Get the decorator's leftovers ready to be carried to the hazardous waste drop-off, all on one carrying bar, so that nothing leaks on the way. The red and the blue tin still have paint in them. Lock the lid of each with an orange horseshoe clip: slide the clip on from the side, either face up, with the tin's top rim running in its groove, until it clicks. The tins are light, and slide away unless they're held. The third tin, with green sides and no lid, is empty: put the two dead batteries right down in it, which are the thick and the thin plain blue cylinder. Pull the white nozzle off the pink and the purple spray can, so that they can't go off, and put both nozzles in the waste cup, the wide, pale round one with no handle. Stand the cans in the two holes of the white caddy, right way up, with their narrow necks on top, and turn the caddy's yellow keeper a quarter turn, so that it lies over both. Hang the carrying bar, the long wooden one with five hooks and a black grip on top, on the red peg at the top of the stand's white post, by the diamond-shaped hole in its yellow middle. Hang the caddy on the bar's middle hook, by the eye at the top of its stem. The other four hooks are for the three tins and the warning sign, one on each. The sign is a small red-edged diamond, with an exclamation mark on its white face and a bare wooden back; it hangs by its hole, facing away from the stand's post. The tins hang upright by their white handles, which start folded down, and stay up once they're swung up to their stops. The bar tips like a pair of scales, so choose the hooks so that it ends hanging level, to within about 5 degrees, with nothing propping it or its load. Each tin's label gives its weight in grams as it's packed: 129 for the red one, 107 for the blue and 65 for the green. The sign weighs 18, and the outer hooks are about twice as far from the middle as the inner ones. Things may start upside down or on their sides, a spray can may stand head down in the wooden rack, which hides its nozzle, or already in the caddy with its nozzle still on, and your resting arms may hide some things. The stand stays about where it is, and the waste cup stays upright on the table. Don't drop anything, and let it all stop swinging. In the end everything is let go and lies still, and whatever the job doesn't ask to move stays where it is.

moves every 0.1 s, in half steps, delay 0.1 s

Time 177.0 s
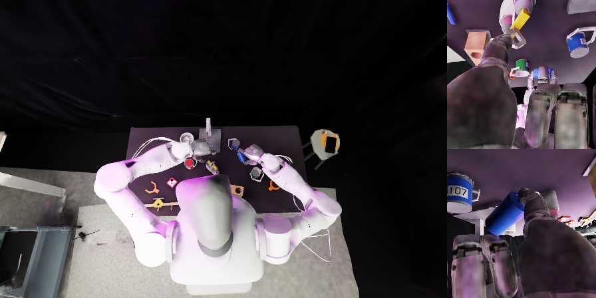C568 R531785352458589520542538418056e615727270 L482769348524597495573486566054e398690293

R427432459540484547490e503504489 L499482498447472469500
R427434459540484547490e494516498 L501482498445472469500
R427448466537486542490 L507482498445474469500
R428460470535486537490 L511484497447474468500
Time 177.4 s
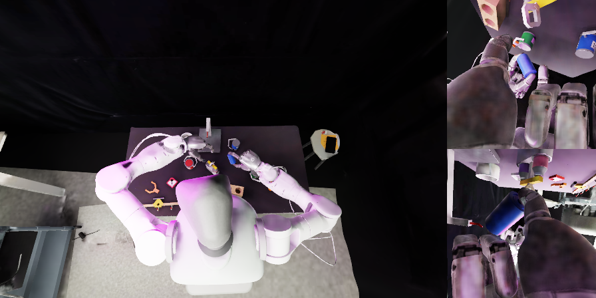C568 R516771344429560536531573439056e614730268 L483765347549580465556502583054e396696292

R439478480527490529490 L519484499448474466500
R450492487521492519490 L525484501448476466500
R472498496510496509490 L535486502450478464500
R492500500e491520489 L541488502455478463500e505554504
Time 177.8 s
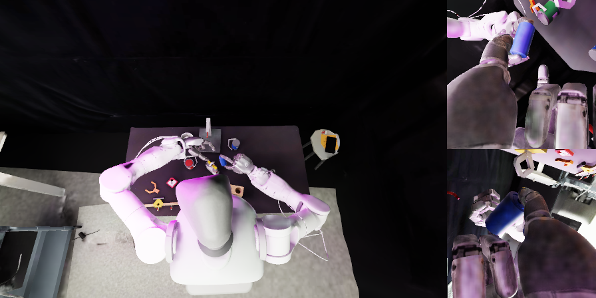C568 R506768341419543539522585453056e609739269 L488761348575546452543523587054e396704292

Re494518484 L533492501464484473500e502548499
L523496501475490480500
L512498502488494490500
L504500499
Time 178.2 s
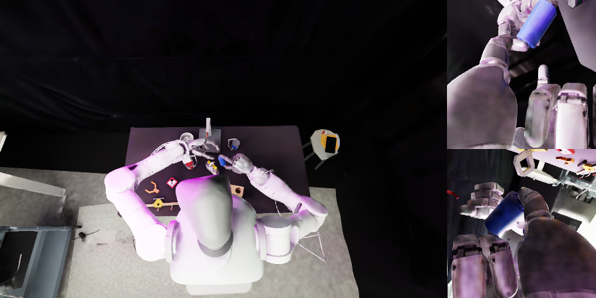C568 R506768341419543539522585452056e608741268 L493760348584524452540533586054e397711293

hold
hold
hold
hold
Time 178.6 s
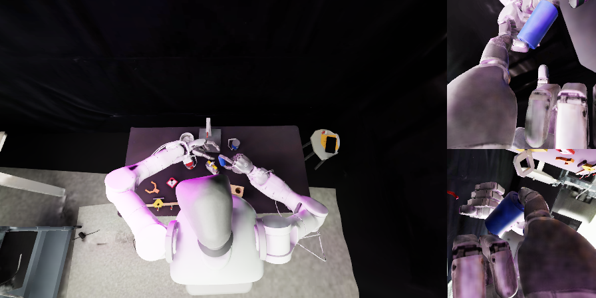C568 R506768341419543539522585453056e608741268 L494760348584524452540533586054e398711293

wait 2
L519504491501506496500
L539510480504512493500
L543512475504514493500
L539510480502512492500
